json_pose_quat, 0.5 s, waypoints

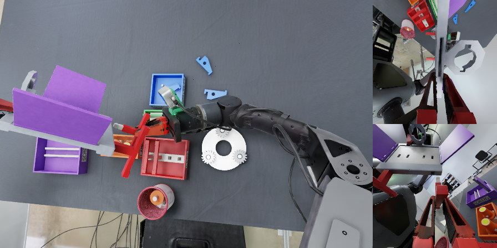R 342 -16 225, -26 87 43, 48 50 -72, 12. L 344 85 441, -18 -67 -72, 86 -46 21, 12. Camera 297 -210 676, 13 19 -97, 1 -98 -19
{"right": {"position": [0.342, -0.016, 0.225], "rotation": [0.831, -0.479, -0.240, -0.149], "gripper": 0.012}, "left": {"position": [0.344, 0.085, 0.441], "rotation": [0.267, 0.815, 0.444, -0.259], "gripper": 0.012}}

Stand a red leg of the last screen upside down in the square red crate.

{"right": {"position": [0.330, -0.027, 0.213], "rotation": [0.731, -0.651, -0.201, -0.031], "gripper": 0.000}, "left": {"gripper": 0.000}}
